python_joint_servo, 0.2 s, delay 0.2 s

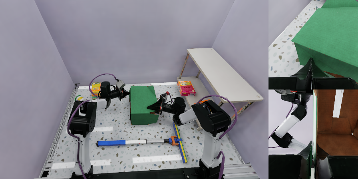R joints 14 117 45 71 -54 89, 370 -52 144, 38 93 -1, -1 -1 -100, 3. L joints -10 126 80 32 53 14, 523 77 123, 43 -89 -15, -90 -43 -2, 0. Camera -89 68 812, 68 -4 -73, -6 -100 0
right.servo_j([0.250, 2.038, 0.790, 1.240, -0.946, 1.560])
right.gripper.move(0.003)
left.servo_j([-0.182, 2.200, 1.391, 0.550, 0.927, 0.239])
left.gripper.move(0.000)

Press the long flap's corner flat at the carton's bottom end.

right.servo_j([0.250, 2.036, 0.791, 1.229, -0.959, 1.561])
right.gripper.move(0.000)
left.servo_j([-0.201, 2.254, 1.398, 0.585, 0.887, 0.219])
